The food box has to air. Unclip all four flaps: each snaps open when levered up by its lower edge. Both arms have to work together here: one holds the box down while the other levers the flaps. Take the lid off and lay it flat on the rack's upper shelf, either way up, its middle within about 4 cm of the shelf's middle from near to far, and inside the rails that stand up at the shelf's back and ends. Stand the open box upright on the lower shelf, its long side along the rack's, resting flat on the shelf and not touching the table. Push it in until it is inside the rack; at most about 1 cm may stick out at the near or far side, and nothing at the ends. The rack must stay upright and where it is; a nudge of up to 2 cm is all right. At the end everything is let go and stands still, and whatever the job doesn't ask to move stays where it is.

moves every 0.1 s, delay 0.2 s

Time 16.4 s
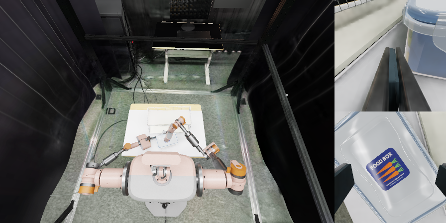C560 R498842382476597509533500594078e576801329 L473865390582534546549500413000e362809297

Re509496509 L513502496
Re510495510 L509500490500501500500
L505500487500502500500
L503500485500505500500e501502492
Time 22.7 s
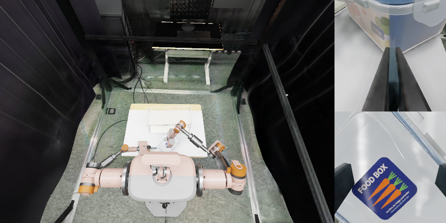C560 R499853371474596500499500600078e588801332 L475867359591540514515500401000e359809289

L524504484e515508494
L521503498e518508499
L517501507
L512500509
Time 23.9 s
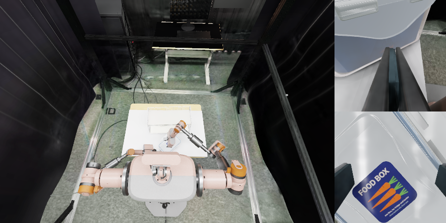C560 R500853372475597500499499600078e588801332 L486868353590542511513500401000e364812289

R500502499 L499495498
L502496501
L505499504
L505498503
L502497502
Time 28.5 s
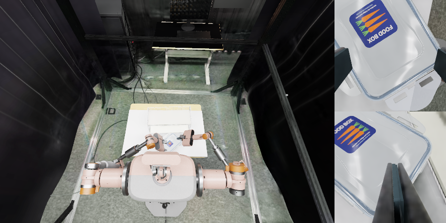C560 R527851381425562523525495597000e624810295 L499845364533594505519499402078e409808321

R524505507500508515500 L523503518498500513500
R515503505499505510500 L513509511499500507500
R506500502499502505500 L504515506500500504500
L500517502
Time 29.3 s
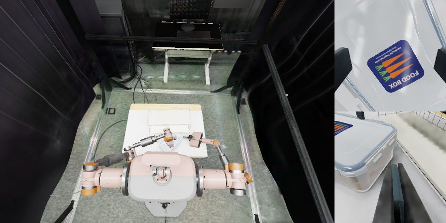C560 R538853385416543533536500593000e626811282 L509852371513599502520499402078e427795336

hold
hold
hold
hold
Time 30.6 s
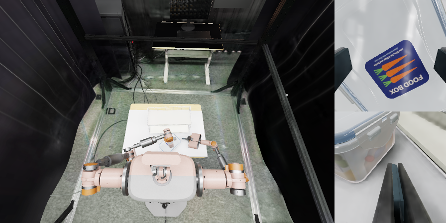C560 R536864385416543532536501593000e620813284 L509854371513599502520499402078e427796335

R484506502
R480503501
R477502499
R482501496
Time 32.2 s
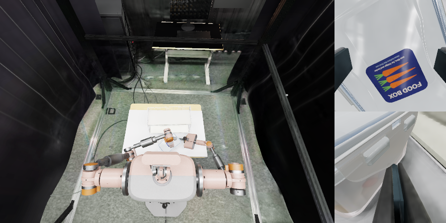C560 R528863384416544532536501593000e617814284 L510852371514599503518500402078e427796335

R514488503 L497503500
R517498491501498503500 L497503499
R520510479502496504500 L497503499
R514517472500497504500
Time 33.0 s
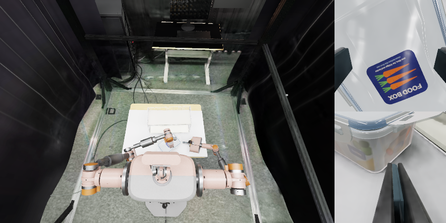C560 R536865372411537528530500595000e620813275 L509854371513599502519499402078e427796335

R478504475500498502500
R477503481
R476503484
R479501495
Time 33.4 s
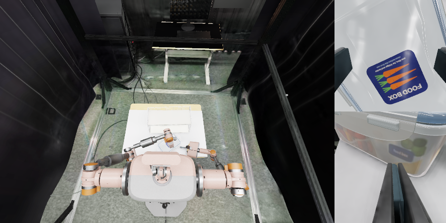C560 R528866362410534526528500596000e617814269 L509854371513599502519499402078e427796335

R483500505e486504504
R488500508
R492499508
R497498505
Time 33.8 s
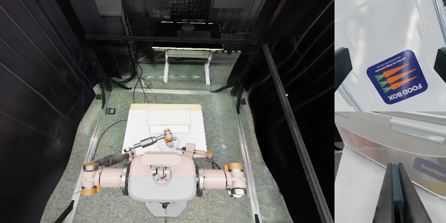C560 R520867362409534526527500596000e613815268 L509854371513599502520500402078e427796335

R499497503
R500494501
R501490500
R501489499
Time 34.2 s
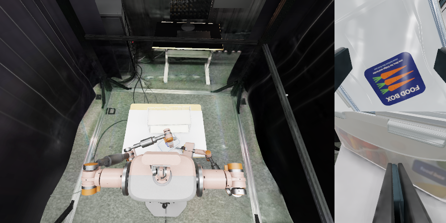C560 R520866363410534525527501596000e612815269 L509854371513599502520500402078e427796335

R502489499
R503490498
R504490497
R505490495
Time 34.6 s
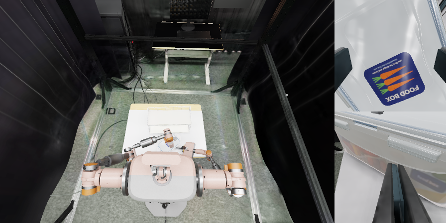C560 R521863362410535526528501596000e614815268 L510853371514599502519499402078e427796335

R506490494 L498501502
R505490495 L498501501
R504490496 L498501501
R502494498
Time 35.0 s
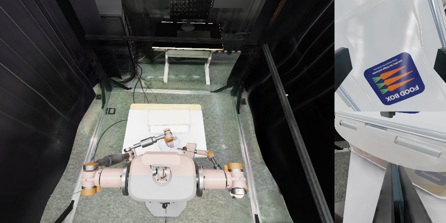C560 R523860359410535526527500596000e616814265 L509853371513599502520500402078e427796335

hold
hold
hold
L500496499
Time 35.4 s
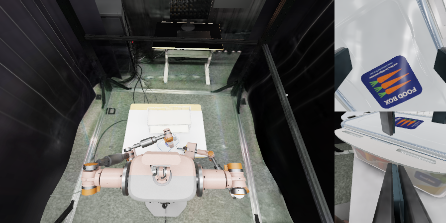C560 R523858359410534526528500596000e617814265 L509854371513599502520499402078e427796335

L499493499
L496485496498501499500
L494477493496501499500
L490480488502504496460e486511491
L487486482509508493460
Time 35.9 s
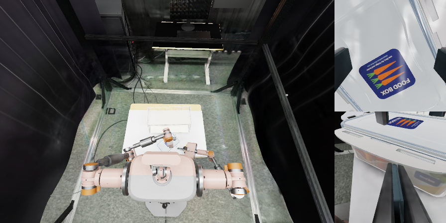C560 R523858359410534526528500596000e617814265 L507849369513599499519496402078e423798334

R499499502500501500500 L483494475516510491470
R498499503 L482497472521511489486
R496497504500502500500 L480500470526511488494e460549405
R494496506 L481499469529510486500e463545372
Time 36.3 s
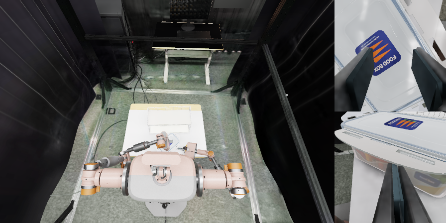C560 R523858360410534526528500596000e617814265 L501844362527595517506516402032e410807320

R495492504 L480499466532508486500
R498489503 L479500467536506486500
R498488502 L479501465538505488500e431482385
R498488502 L478502464539505490500e453466383
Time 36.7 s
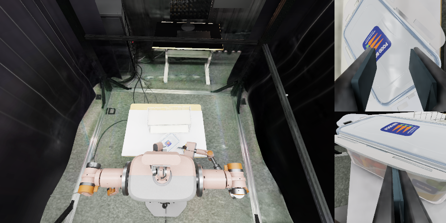C560 R521855361410534528530501595000e617814265 L494842352549568555504561421030e391816277

R499488502 L483508470535503493500
R499487503 L487513475533503495500e470485483
R499490502 L497520482530506497500e465501535
R499493501 L505523487531511497500e469510561
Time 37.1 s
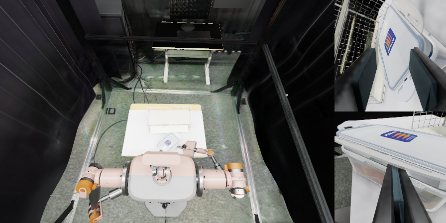C560 R521850362410534528530501595000e618814265 L487840345555531577516587453030e374810250

R499497501 L507518493525511497500e483509550
L506513497517508499500e496506531
L503506500508503501500
hold
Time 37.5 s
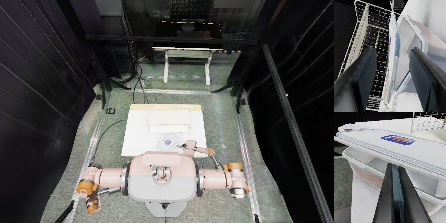C560 R520848362410534528530500596000e618813266 L488848342564506577517596478030e368811260

hold
hold
hold
L503499504
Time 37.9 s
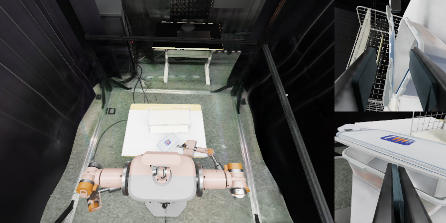C560 R520848362410534528530500596000e618813266 L488848342564505577517597480030e369812263

L505499507
L509500512e514503495
L513500515e518504495
L513500516
L513500515
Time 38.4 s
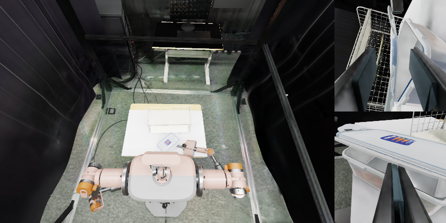C560 R520848362410534528530500596000e618813266 L492847346564504577517596480030e373813263

L509500512
L506500508
L502500504500499500470e506501496
L500500501500499500470e504500494
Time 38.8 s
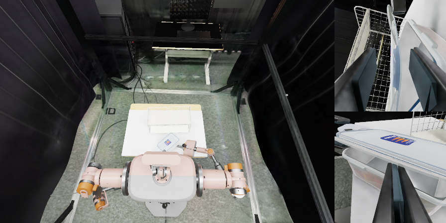C560 R520848362410534528530500596000e618813266 L496848351564504577517596480030e378815264

L500500500500500500488
L500500500500500500488
L500500500500500500488
hold
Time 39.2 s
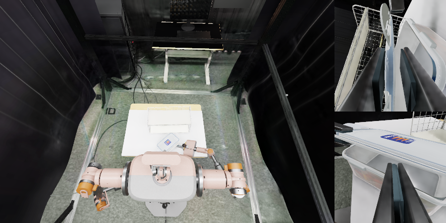C560 R520848362410534528530500596000e618813266 L496848351564505577517596480013e379815263

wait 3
L500497500502500502490
L501494499504500504490
R503500500 L501486497508500508490
R505500501 L502480495512501511490
R511500502 L500470497511504509490
R515499504 L497464498509507506490
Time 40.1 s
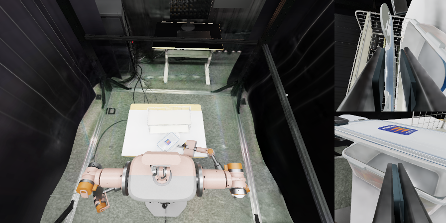C560 R521849362410534528530500595000e619813266 L497843350564503577506599492013e377814261

R518499505 L492455501505511503490e463493516
R519499505 L489450502502514501490
R519500505500501499540 L489451509500513499490
R519500506500501499540 L490458515500512500490
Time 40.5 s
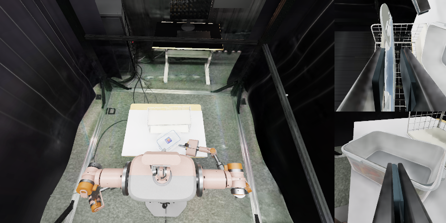C560 R528848364410534528530500596000e622812266 L495826350574500567500600499013e368812265

R513499508499503499524 L493471529501508500490
R508500510499504498500 L494482540502504500490
R501500513499506497500 L496492548
R495500516498508496500 L497498553
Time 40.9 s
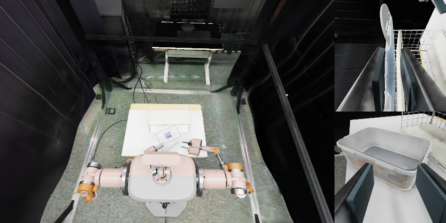C560 R533848367412536530533501594039e624811266 L492813360582500557501600499013e358809281

R493500517498509496500 L498500553
R490500517498509496500 L499500550
R490500517498509495500 L499502544
R490500517499508495500 L499504539
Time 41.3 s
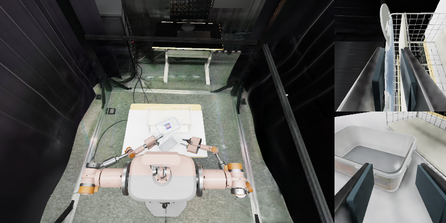C560 R532849374419542540546504589039e622812268 L492814381582500557501600499013e357806301

R490499517499508495500 L499504531
R490500518498509495500 L499504525
R490499518499509495500 L500504516
R489499517499509495500 L500501510
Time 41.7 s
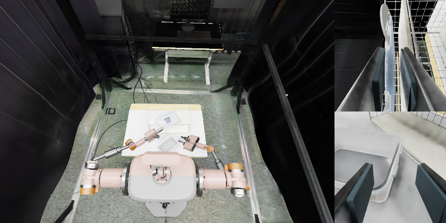C560 R528850381428550548557504582039e617814270 L491816394582500557501600499013e357801315

R487500513498510495500 L500501504e503503497
R484501510498510495500 Le503505493
R482501506498509496500
R482501502498509496500
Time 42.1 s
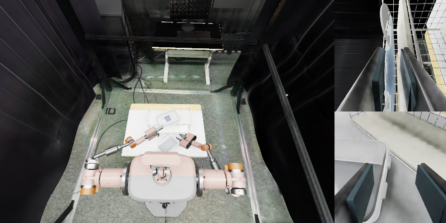C560 R523850387440556557569501572039e605817271 L491817396582500557500600499013e358800318

R487501501498506497500
R492500500499503499500
R498500500
Le501503496
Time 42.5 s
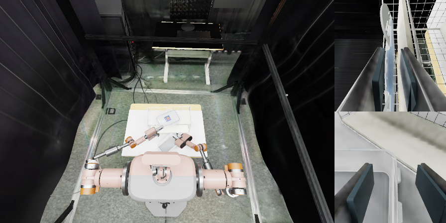C560 R518850388447560560575501566039e593818270 L491817396582500557500600500013e358801317

Le501503495
hold
hold
hold
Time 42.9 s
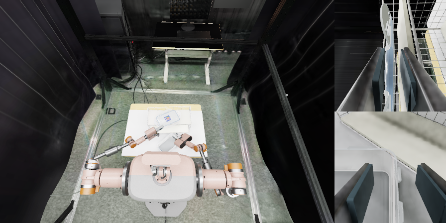C560 R518851388448560560576500565039e592818269 L491816397582500557500600500013e358802316

hold
hold
hold
hold
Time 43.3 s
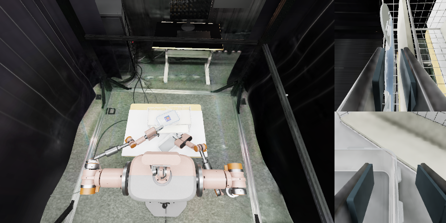C560 R518851388448560560576500565039e592818269 L491817396582500557500600500013e358802316

R499504501 L500502500
R498509501 L500505500
R498515501 L500507499
R498519500 L500508499
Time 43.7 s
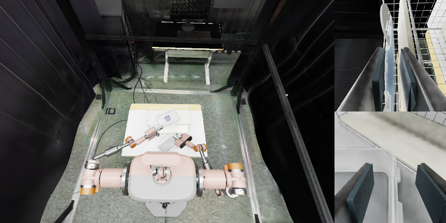C560 R518852388448560561576500565039e592818269 L491817397582500557501600500013e358802316

R499520500 L500506500
R499518500 L500505500
R500513499 L500502500500500500521
R500508499 L500501500500500500521
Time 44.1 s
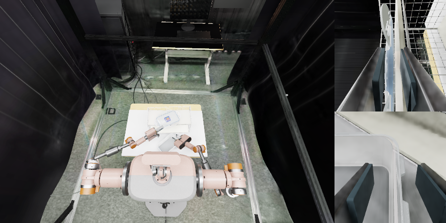C560 R517859388448560560576501565039e592818269 L491820396582500557500600500013e359802317

R500504500500500499460 L500501500500500500511
R499502500500500499460
R499500500500500500480
R500500500501500500490
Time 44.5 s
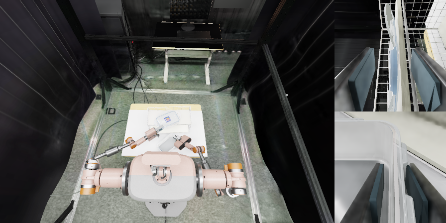C560 R517861388448560561576501564010e593818269 L491820396582500557501600500033e359802317

R501501500500500500490
R500500500500499499490
L497500497
L494500495
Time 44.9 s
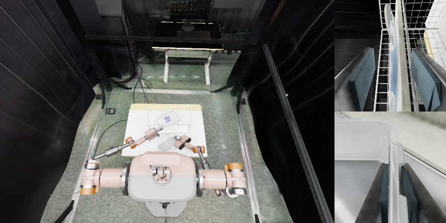C560 R517861388448560560576501564010e592818269 L491820396582500557501600500033e358802316

L485500490
L478500485
L470500484
L466499486
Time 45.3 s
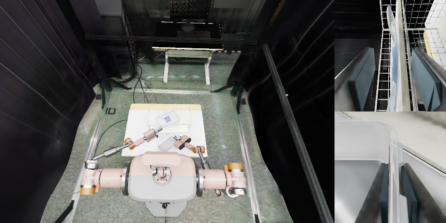C560 R517861388448560561576501565010e592818269 L486819393582499557501600500033e353799314

L460498489
L456496490
L460497492
L465498493
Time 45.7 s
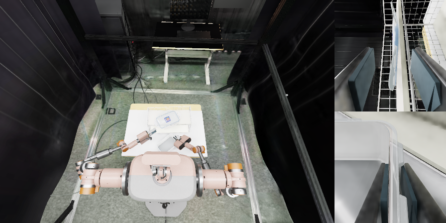C560 R517861388448560561576501565010e592818269 L471818388582499557501600500033e341792311

L476499495
L485499497
L494500498
Le499501495
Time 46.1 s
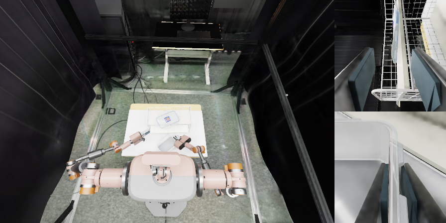C560 R517861388448560560576501565010e592818269 L460817387582499557501600500033e332785309

Le500502495
hold
hold
hold
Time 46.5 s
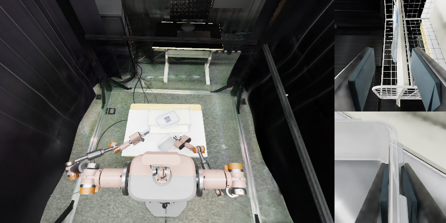C560 R517861388448560560576501565010e592818269 L459817386582500557500600500033e332785308

R500498500
R500494500499501501490
R501487501498502503490
R501480502498503504490
R504483507498510504490
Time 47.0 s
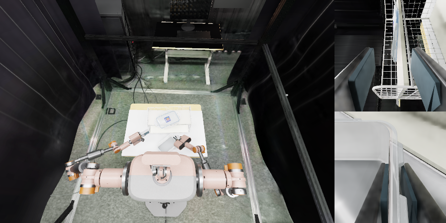C560 R518860388448561560576500565010e590818268 L459817386582500557500600500033e332785308

R506489510499517503490
R507495512499521502490
R507497513499523502490e456492484
R507498519500523502490e456491493
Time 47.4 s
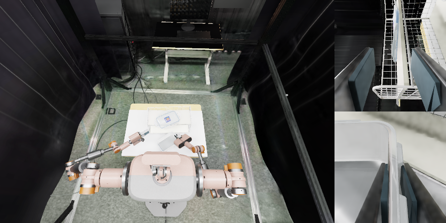C560 R520855392459561568587503549010e579816265 L459817386582500557500600500033e332785308

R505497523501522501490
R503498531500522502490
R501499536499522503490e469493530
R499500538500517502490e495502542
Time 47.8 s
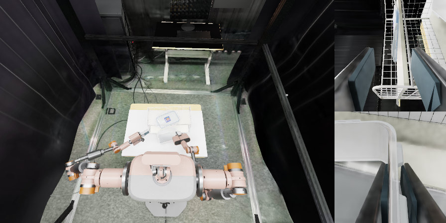C560 R524856401483561577598503519010e562812265 L459817386582500557500600500033e332785308

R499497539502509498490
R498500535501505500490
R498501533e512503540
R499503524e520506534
